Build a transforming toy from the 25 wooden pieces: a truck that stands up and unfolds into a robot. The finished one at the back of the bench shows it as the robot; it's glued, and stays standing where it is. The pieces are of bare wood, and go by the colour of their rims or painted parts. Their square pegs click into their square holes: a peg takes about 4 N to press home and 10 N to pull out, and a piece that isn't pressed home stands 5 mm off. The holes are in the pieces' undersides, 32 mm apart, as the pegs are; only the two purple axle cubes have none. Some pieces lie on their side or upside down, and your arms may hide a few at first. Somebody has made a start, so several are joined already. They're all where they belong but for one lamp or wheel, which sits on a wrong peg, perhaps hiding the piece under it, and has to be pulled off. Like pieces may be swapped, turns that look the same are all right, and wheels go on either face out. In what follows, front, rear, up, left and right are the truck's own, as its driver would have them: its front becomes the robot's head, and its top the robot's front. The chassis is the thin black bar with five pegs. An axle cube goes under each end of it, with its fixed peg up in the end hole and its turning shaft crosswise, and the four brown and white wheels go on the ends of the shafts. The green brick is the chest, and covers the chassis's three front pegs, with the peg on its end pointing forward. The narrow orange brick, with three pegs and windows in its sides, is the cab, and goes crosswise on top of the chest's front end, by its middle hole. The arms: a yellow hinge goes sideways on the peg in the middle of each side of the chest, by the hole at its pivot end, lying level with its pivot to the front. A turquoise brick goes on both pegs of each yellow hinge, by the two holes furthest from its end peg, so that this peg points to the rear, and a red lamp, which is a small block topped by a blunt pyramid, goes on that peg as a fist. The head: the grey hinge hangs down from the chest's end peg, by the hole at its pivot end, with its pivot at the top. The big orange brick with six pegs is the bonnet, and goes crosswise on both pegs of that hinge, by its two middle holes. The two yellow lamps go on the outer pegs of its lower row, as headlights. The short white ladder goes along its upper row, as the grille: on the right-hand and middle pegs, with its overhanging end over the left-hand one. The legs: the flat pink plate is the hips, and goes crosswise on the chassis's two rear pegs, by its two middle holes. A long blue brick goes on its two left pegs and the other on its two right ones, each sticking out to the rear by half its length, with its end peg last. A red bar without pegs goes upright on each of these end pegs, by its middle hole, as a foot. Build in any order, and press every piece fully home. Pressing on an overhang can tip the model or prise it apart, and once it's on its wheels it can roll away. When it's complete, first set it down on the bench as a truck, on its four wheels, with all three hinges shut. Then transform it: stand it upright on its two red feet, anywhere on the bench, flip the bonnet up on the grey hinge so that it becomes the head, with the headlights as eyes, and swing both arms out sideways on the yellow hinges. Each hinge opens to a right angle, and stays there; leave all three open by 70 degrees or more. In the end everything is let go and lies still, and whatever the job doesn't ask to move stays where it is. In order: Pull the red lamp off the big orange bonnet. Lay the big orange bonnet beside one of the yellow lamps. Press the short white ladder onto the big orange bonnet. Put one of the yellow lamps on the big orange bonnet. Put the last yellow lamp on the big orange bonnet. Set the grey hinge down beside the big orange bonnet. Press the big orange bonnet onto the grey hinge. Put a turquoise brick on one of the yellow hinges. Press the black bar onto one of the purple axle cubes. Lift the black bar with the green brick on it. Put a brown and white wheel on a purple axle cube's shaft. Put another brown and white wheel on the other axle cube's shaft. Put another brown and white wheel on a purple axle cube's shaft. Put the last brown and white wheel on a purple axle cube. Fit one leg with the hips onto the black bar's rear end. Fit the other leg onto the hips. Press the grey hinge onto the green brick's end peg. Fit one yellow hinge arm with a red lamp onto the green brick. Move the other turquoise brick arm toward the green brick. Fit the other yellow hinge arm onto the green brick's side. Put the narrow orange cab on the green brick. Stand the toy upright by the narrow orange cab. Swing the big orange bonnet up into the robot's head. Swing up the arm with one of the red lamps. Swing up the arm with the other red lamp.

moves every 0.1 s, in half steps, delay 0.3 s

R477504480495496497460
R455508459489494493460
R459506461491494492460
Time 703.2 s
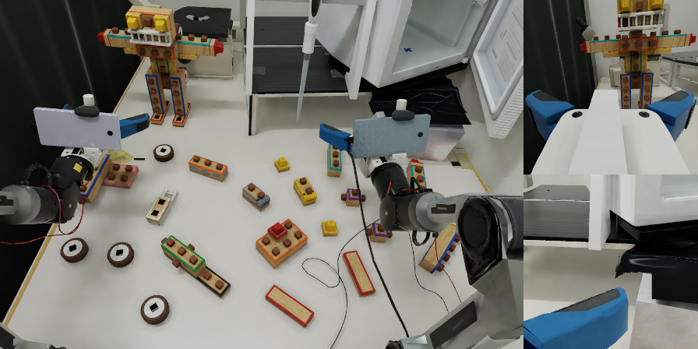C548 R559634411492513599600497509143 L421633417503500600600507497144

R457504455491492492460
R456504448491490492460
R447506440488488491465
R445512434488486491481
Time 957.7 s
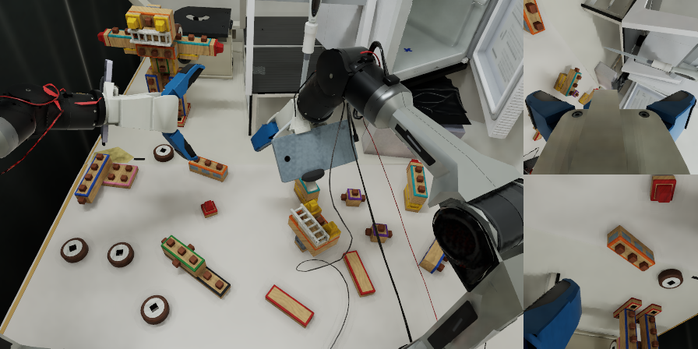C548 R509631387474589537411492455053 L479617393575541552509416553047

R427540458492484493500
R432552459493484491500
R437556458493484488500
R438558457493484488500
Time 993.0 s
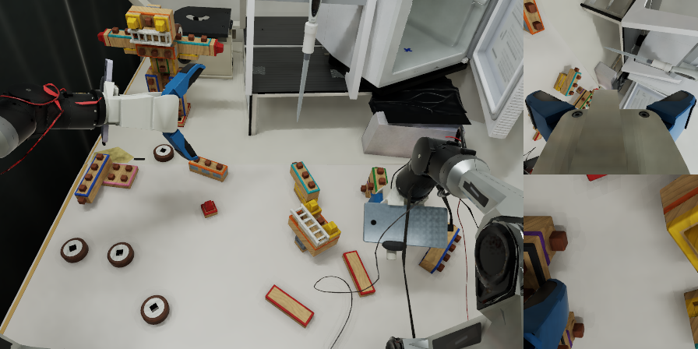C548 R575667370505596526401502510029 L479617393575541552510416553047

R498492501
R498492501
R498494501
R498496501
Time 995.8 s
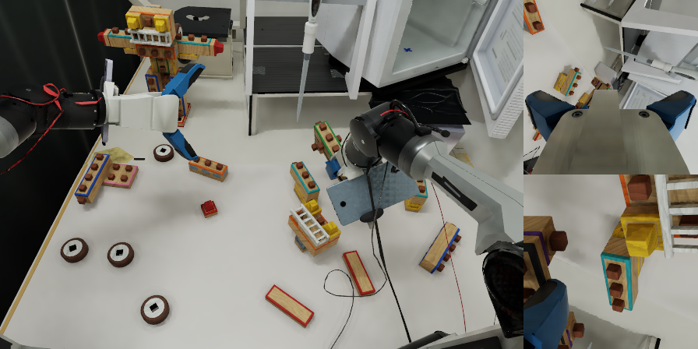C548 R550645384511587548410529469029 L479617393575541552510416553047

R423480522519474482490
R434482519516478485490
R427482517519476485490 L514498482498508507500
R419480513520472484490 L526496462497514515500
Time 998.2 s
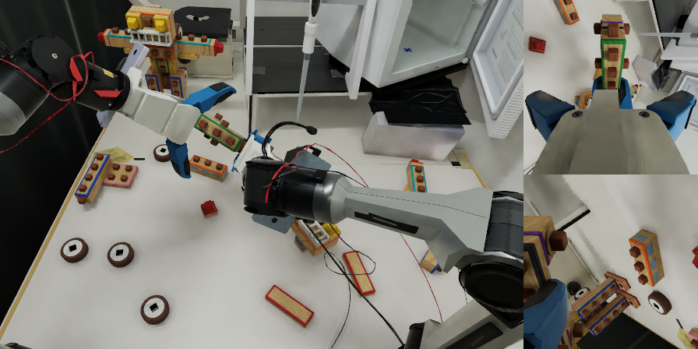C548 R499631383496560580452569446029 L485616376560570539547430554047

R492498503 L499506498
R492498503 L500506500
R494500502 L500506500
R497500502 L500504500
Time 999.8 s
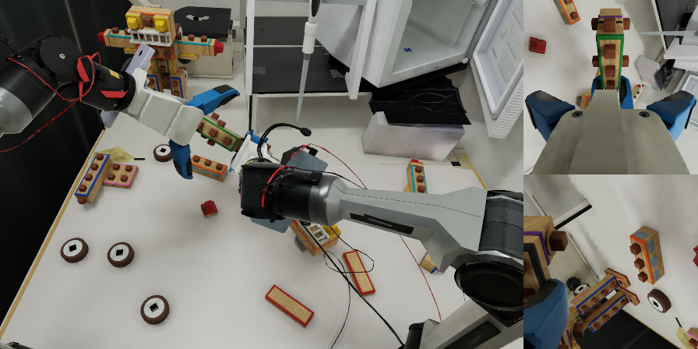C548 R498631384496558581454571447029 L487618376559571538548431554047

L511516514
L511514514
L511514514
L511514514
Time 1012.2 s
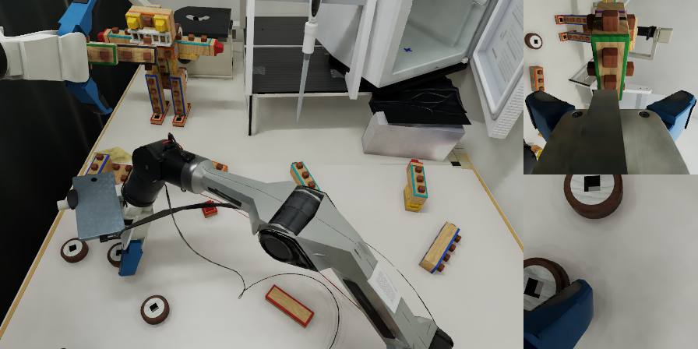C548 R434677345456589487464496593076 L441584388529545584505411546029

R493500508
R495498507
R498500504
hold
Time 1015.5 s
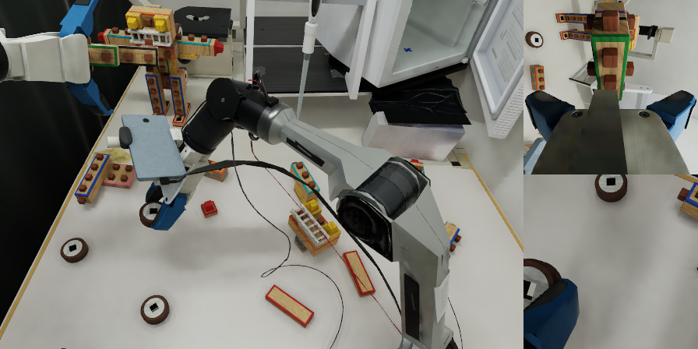C548 R456645350444581485465493593048 L442585388530546583503412548029

R557464485501502514490 L532500482493500475490
R565458479502502516490 L536502482491498472490
R548466490503504513490 L524498486494498479490
R546468484504506515490 L526498485493498478490
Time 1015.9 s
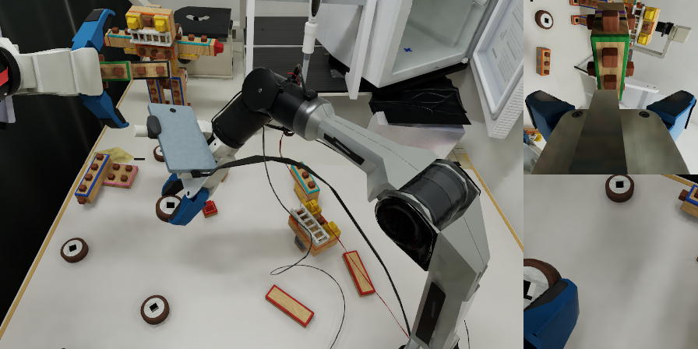C548 R465638348438577485465490593048 L447590386536549580493416555029

R554470475505506516490 L529498482493498475490
R566466471508506519490 L535502480489498470490
R546472484507506515490 L526496485494498479490
R544476478508508517490 L524496486493498478490
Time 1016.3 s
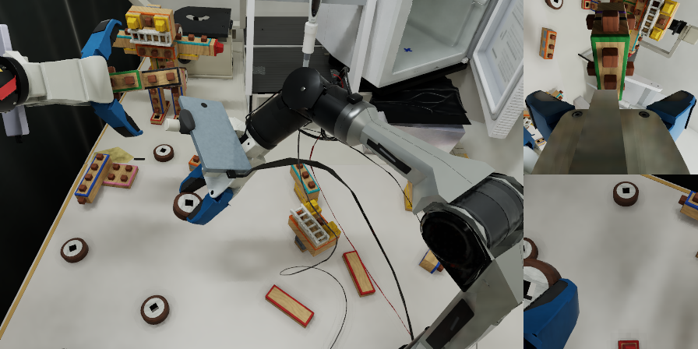C548 R474631345432572487468486594048 L451593384541550576483422560029

R551478468509510518490 L528498483491496476490
R560478460513512523490 L532502480488496471490
R559484456518516526490 L535506477484496467490
R559494451522518528490 L537508473482496464490
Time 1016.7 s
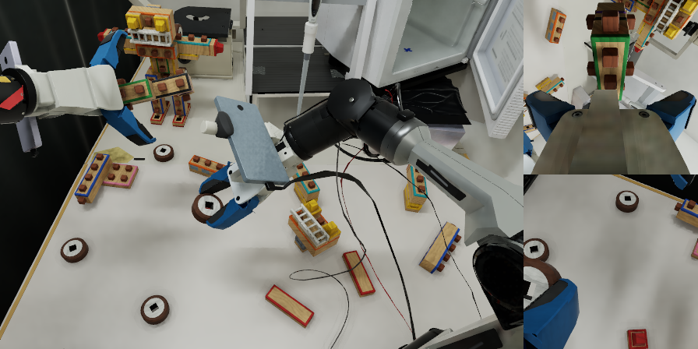C548 R483626340425566492472480594048 L456596381546550573473429565029

R541500465517516522490 L531502478487496470490
R521518481516514518490 L533504477484494470490
R508534491515516516490 L534506476480494465490
R504530499511512511490 L538512470476494460490
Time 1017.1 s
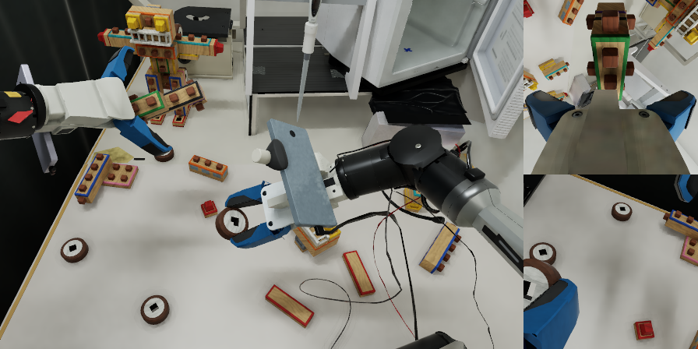C548 R494623331417555504483467593048 L461600377553550569461443572029

R503518508508510507490 L538514468475494459490
R501504512502506503490 L538514468473492460490
R502502509 L536512469471492459490
R502504506 L534512468471492459490
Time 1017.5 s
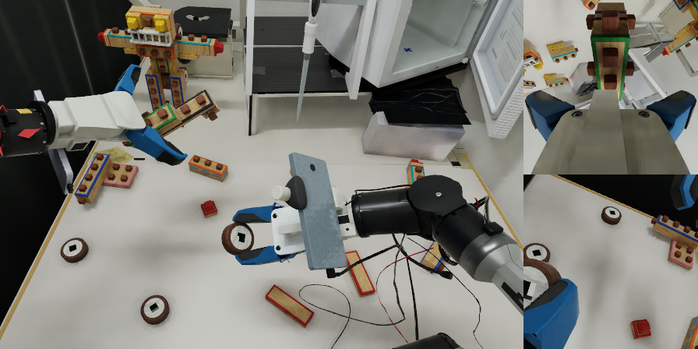C548 R495627328413548513490459591048 L466604373559548564449461577029

R502504506 L532514467471492459490
R502504506 L530514467470492462490
R501504504 L530516467470492462490
L528516468468490462490
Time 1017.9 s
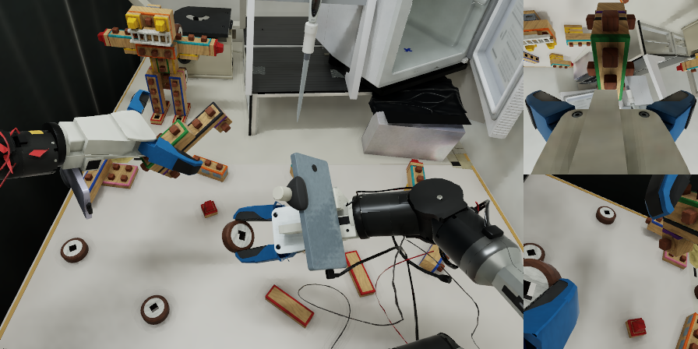C548 R495627329413547514492458591048 L472608369566546559439487578029

L528516468468490462490
L525516467468490462490
L524518466469492464490
L524518466467492465490
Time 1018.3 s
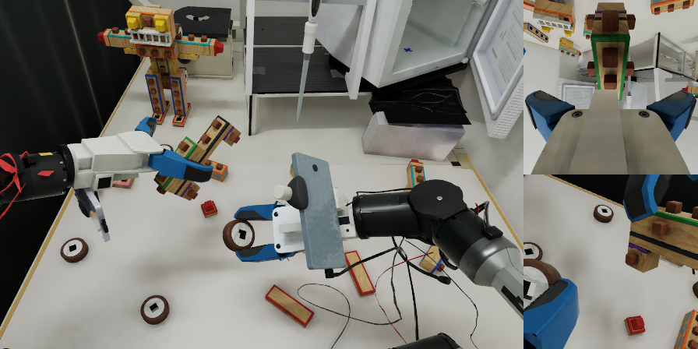C548 R496628330413547515493458591048 L475612364571543556435510575029

L524518466466492466490
L521520466464492464490
L520520464464492464490
L515510473477496475490
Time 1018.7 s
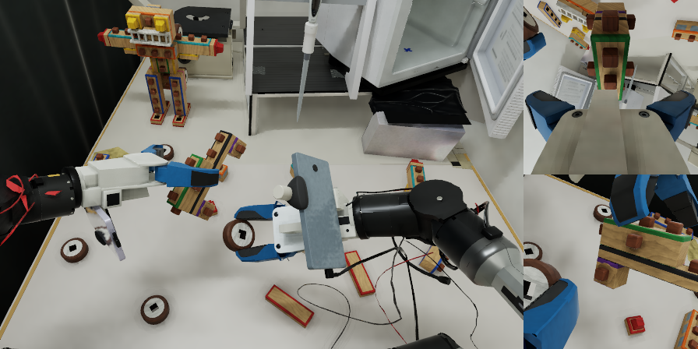C548 R496628330413547515493458591048 L479618359576539552435540565029

L514506476480496478490
L513506477481496479490
L513508477480494480490
L512504480486498486490
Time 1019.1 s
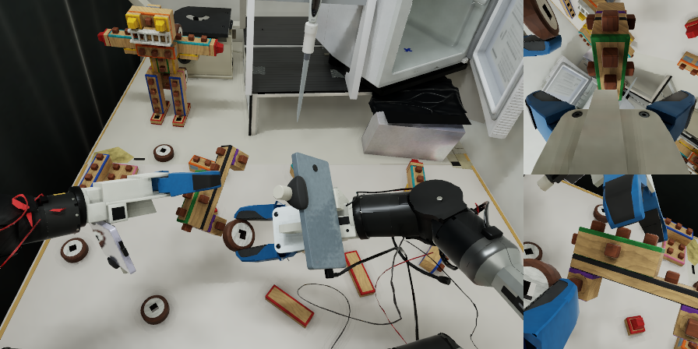C548 R496628330413547515493458591048 L481622356579536550439560552029

L511500481490498487490
L511500481490500487490
L511502481489500486490
L511504479486500486490
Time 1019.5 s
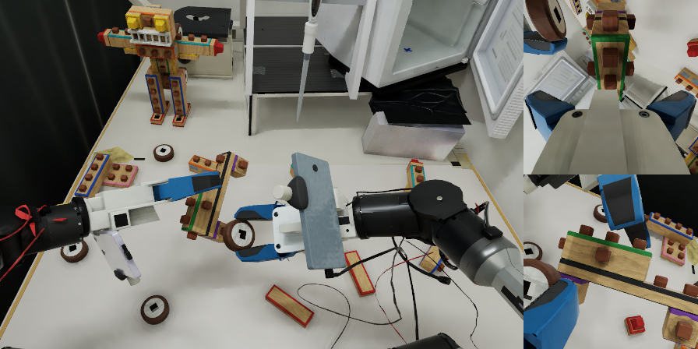C548 R496628330413547515493458591048 L481625354579534550443571541029

L513504477486500486490
L512498480491500489490
L510494484497502492490
L509490488501504494490
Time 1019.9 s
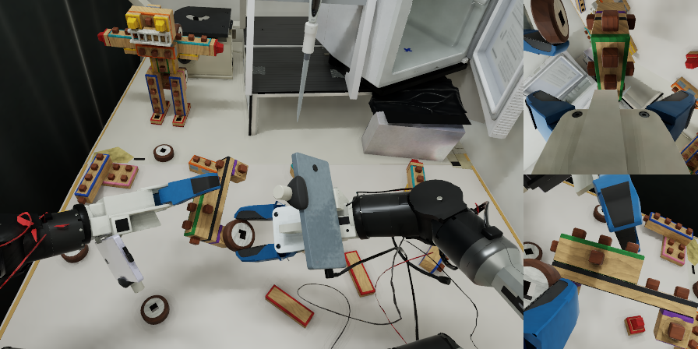C548 R496628330413547515493458591048 L481627352580534550446577534029

L509488488502504496490
L510490487502506496490
L512490486502506496490
L510490487502506499490
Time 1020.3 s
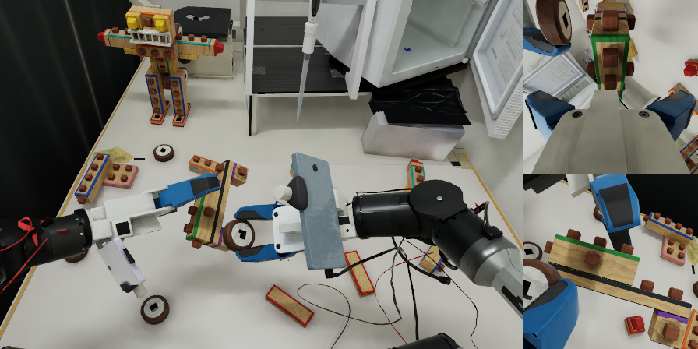C548 R496628330413547515493458591048 L482628352580533550448580531029

L508492491
L505496493
L503496498
L503498498
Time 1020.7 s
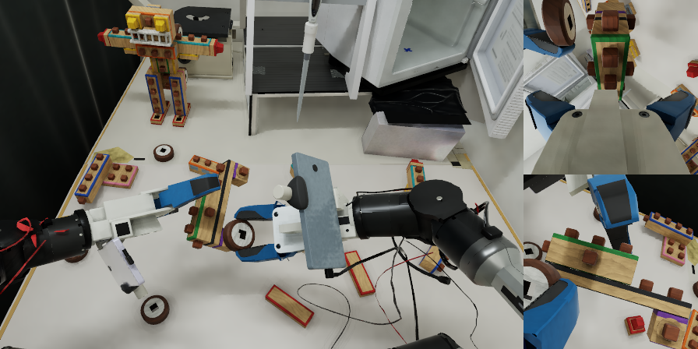C548 R496628330413547515493458591048 L482627351581532550449580531029

hold
hold
hold
hold
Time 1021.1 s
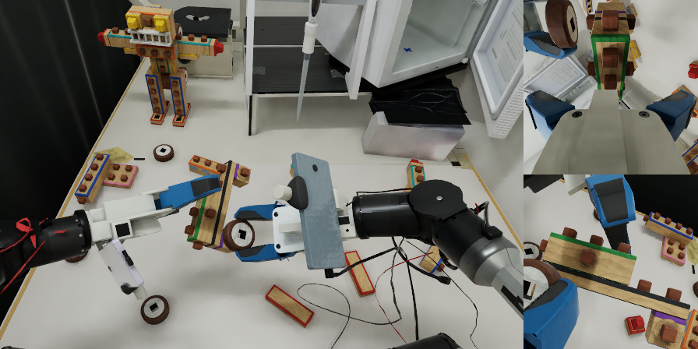C548 R496628330413547515493458591048 L483627350581532549450580532029

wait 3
R500506500
R500512503
R500512503499502498490
R500512503
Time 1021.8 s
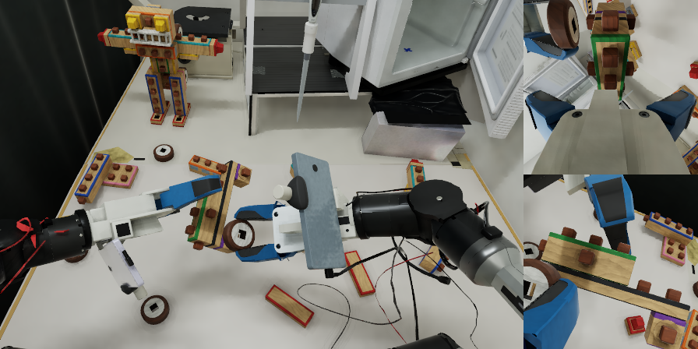C548 R496628330413547515493458591048 L483627350582532548450580533029

R499514506497502500490
R500514503
R498506501
hold
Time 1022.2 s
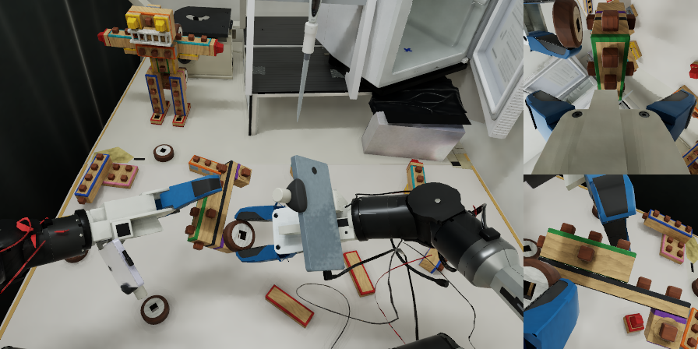C548 R496629330414547516494458590048 L483627350582532548450580533029

hold
hold
R497504502
R492508503498502501490
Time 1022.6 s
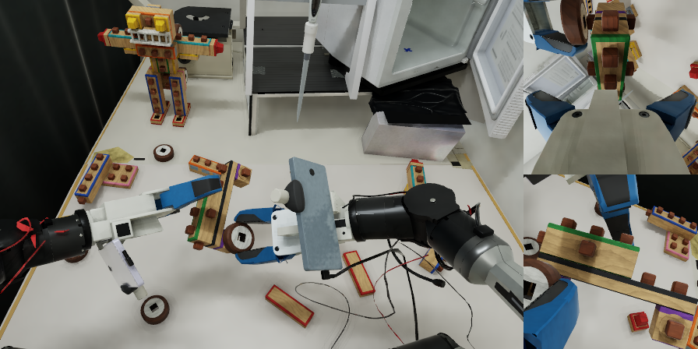C548 R495631330414548515493460591048 L483627350582532549450580533029

R492512506
R494510505
R497506502
R501504502
hold
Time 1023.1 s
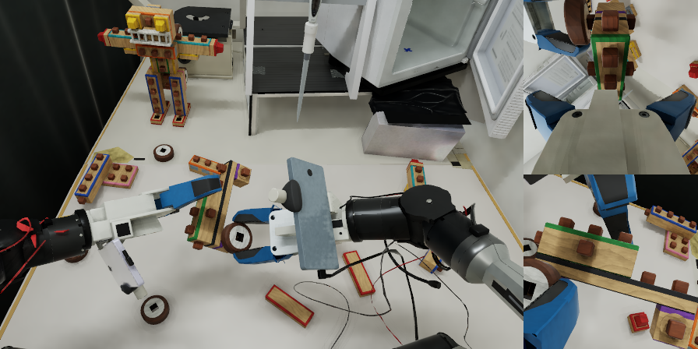C548 R494632331413547515495460592048 L483627350581532549449580532029

hold
R500512503500500497490 L509486493499502493490
R501522507499502496490 L519474485499506488490
R504528512499502493490 L522466480496508485490
R506532511499502493490 L527460476495508481490
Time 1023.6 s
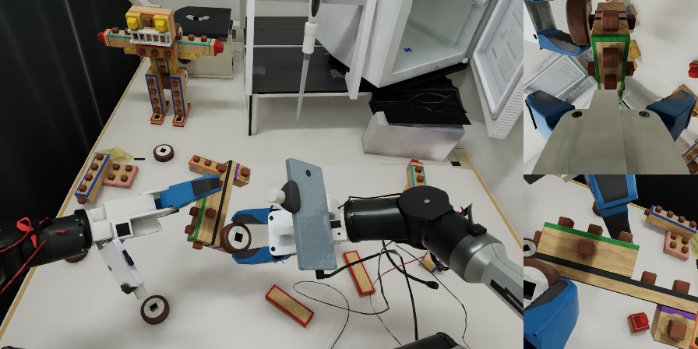C548 R494633331413547515495460592048 L483627350581532549449580533029

R507528509498502494490 L529458475494510479490
R509526508498504494490 L529456475495510481490
R508526507498504494490 L526458475495510481490
R509526505498502494490 L527458473495510481490
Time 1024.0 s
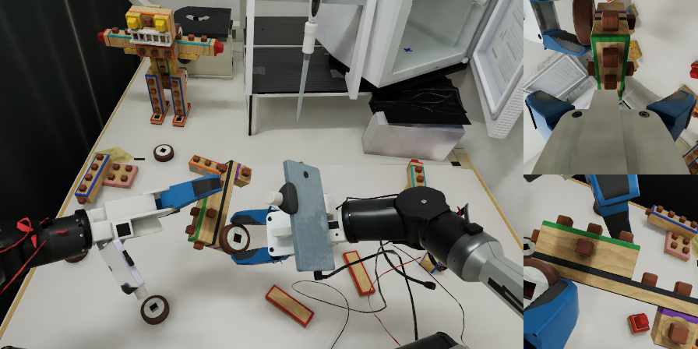C548 R494633331413548515494460591048 L483626350582531549450580533029

R509518505499502496490 L522468480496508485490
R507512502 L516476485497506490490
R504508499 L513482487498506491490
R503504500499502498490 L510486490498504494490
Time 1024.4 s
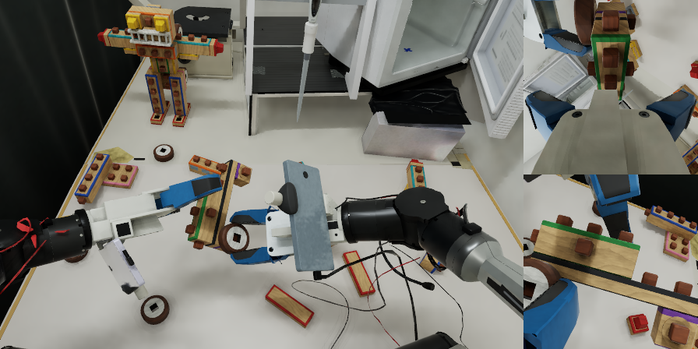C548 R493633332413547515494460591048 L483626350581531549450580532029

R504504502 L509488493498504494490
R506502501 L506492495499502496490
R504500499499500498490 L503496498500502497490
R506494498 L500500500500502500490
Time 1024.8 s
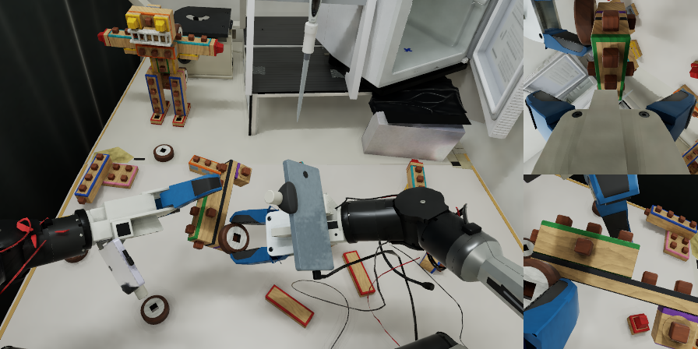C548 R493633332413547516495460592048 L483626350581531549450580532029

R505492496 L498504501501500502490
R505492496
R505494496
R505494496
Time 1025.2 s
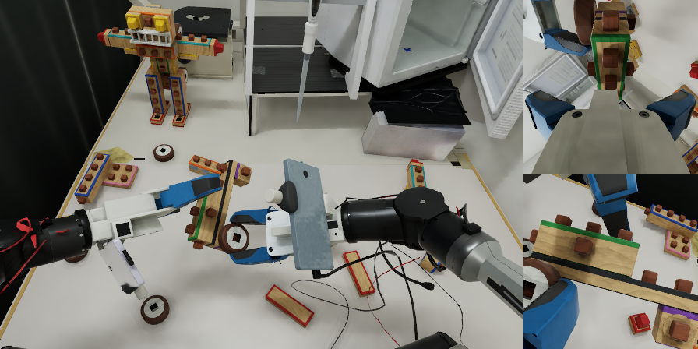C548 R493633332413547516496461592048 L483626350581531549450580532029

R503494498
R503494498
R503494498
R502496499 L498504501
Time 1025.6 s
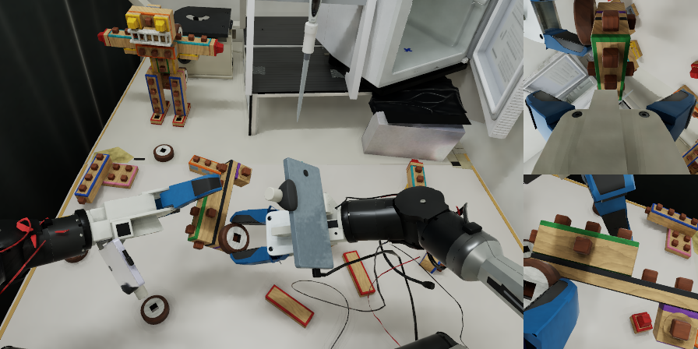C548 R493633331413548515496462593048 L483626350582531549450580532029

R502496499 L498504501
L497506502
L497504502
L497504502
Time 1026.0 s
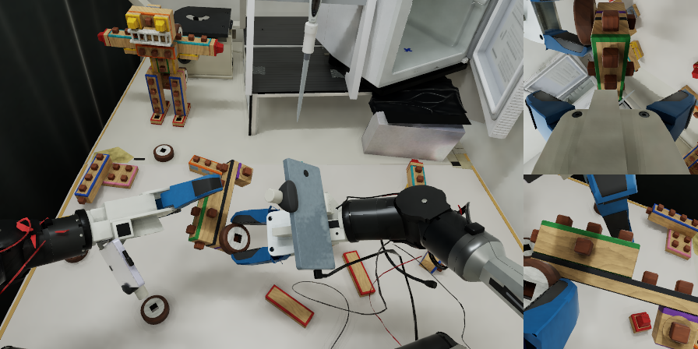C548 R494633331414548515494461592048 L484626350582531548450580533029

L497504502
L497504502
L498504501
R497502502501500502529 L498504501
R495506504501500502529
R508486501501500502523
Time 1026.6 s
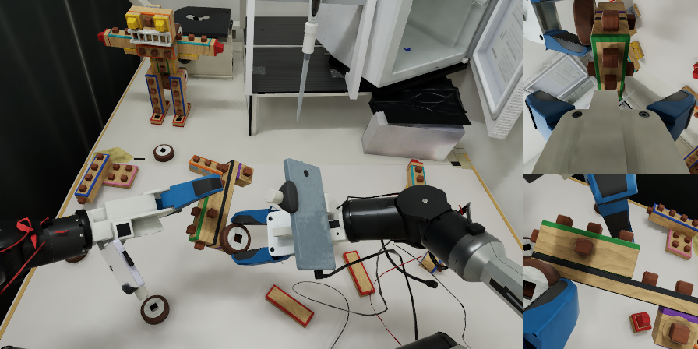C548 R494633331414548515494461592048 L484626350582531548451580533029

R522466498500500503505 L505496493
R538456513500508500500 L507494492
R547456527500514497500 L507496492
R547464534499518496500 L505494493
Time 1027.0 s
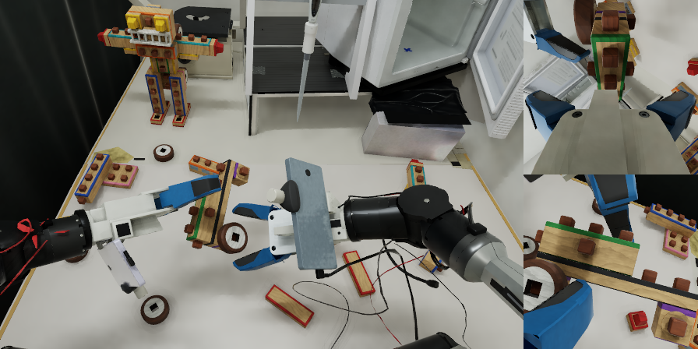C548 R495632332414548516495460591076 L482627351580532550448579533029

R549470543499522496500 L495486504500498497490
R553474548499526493500 L484476515506494498490
R556474555499528493500 L475468523509490498490
R537484537499520496500 L481470518509492498490
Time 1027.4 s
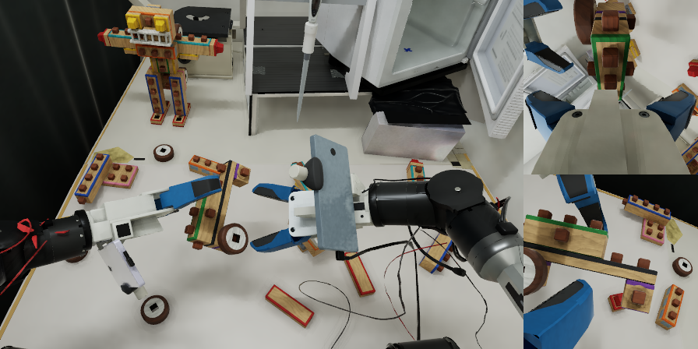C548 R503624337416549525503458591076 L483627350581532549449579533029

R540484535499520496500 L471458525513488500490
R547482540499524496500 L459448532516484500490
R556478548499528496500 L447440539518480501490
R553482548493526495500 L438438541520476500490
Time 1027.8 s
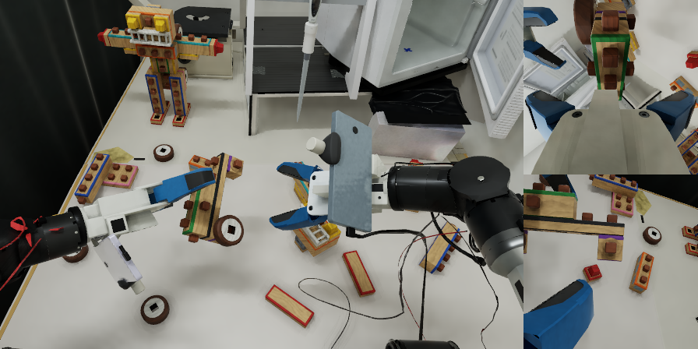C548 R512620345422551537514457589076 L480625353579530553448579532029

R549488543488526491500 L436436538520476500490
R546494543484524492500 L433432538521476501490
R529502531485516497500 L454446526517482502490
R515512529479512496500 L455444520517482502490
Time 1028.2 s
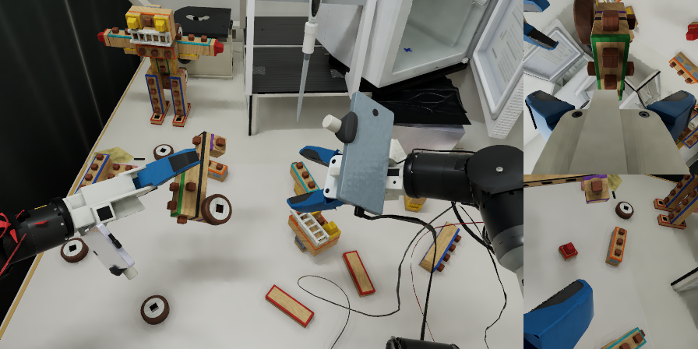C548 R520615352431554548525457586076 L472618359573526564445577532029

R506518531475510494500 L445440520518480504490
R502520534471512492500 L429432526521474504490
R499520528479508496500 L445448520515480503490
R488524530479508496500 L447446514515480503490
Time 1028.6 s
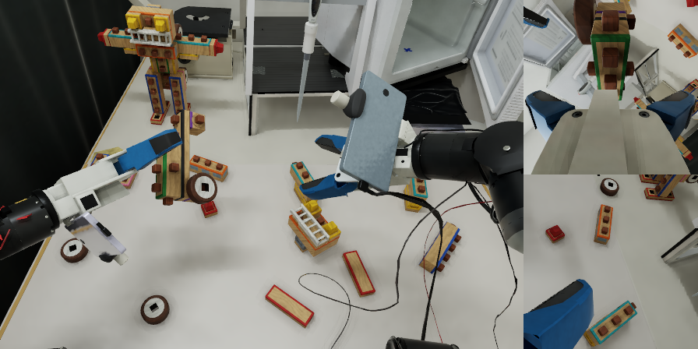C548 R526614356438561550532462587076 L464610363566521572441574533029

R473528534477506493500 L441438513518478504490
R464532538473508491500 L428426516522474505490
R476526534482508494500 L443442512517478505490
R463530534484506492500 L447436506518480506490
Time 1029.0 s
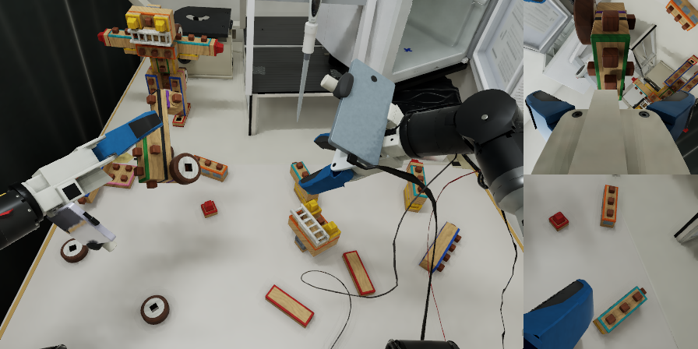C548 R525616360442569543535473590076 L456603365558516580437571532029

R445534533483502491500 L446426502521478507490
R430540537481504489500 L439414500523476507490
R447534529487504493500 L452434500517482505490
R444536519491502492500 L456432496518482506490
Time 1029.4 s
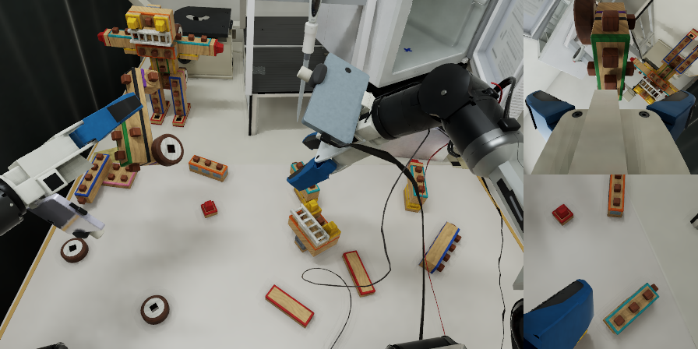C548 R521620364447577535536483592076 L448594366550510586432566532029

R431538513491498492500 L460422491521484507490
R416542510490496490500 L459408487523482507490
R436534509492496493500 L464428490519484505490
R438536498495494494500 L472426487519486505490
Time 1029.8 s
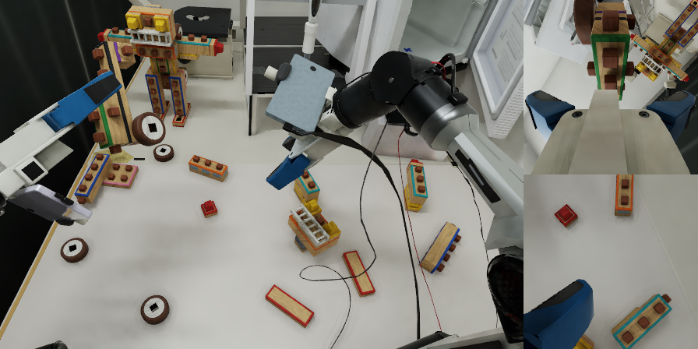C548 R512625367452583529536489593076 L442584366543503590427560532029

R432540488494492492500 L473420485521488507490
R420546482494490492500 L474404480523488507490
R436536487495492494500 L479426483518490506490
R441538480496490495500 L487424477519492505490
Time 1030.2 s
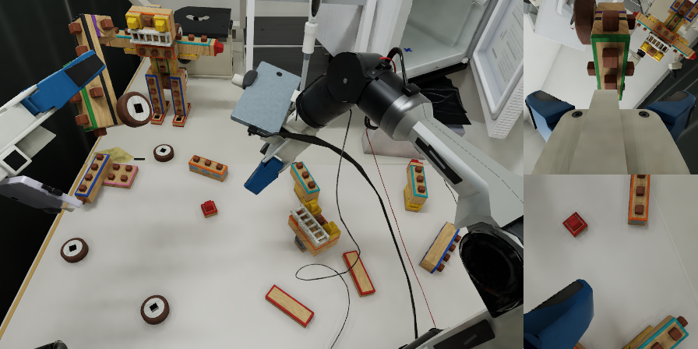C548 R502630366456586523533491594076 L439573364538496593423555534029

R435540472495488494500 L489418473519492505490
R429546464497486492500 L490406467523492507490
R442538472498488494500 L489426476518492504490
R444538468498488494500 L489426473520492502490
